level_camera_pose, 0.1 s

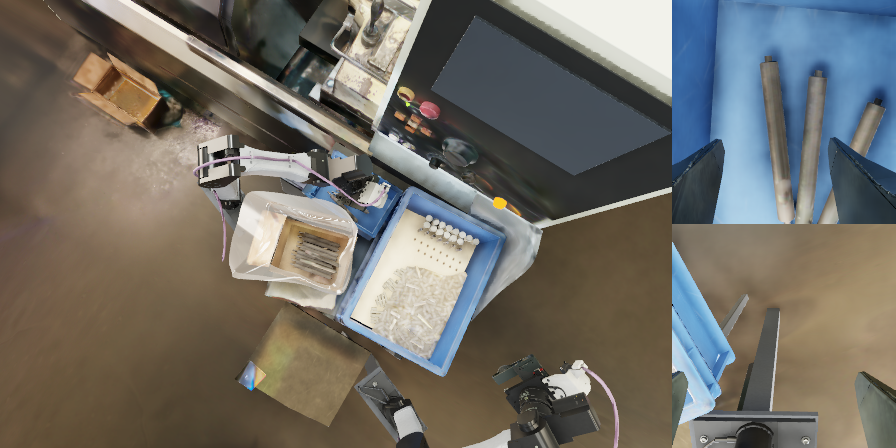R 416 994 -230, 36 89 30, 62 2 -78, 87. L 79 1217 254, 61 75 -25, -43 5 -90, 54. Camera 1299, 0 99 14, 100 0 0
R604748192536589530562502422087 L520804314561575475457505410054

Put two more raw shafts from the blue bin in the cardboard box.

L515811314555580477458503410054
